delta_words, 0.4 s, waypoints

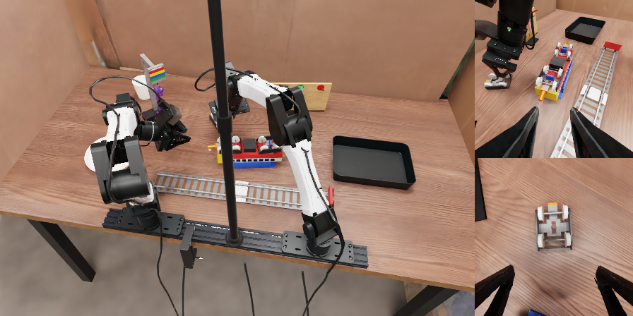R -39 825 939, -20 88 43, 92 2 39, 84. L -159 726 727, 83 45 33, 36 1 -93, 32. Camera 919, 0 75 66, 100 0 0

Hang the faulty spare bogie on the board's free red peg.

R left 5 down 22 away 17 tipaway 2 ccw 3 open 1 L right 0
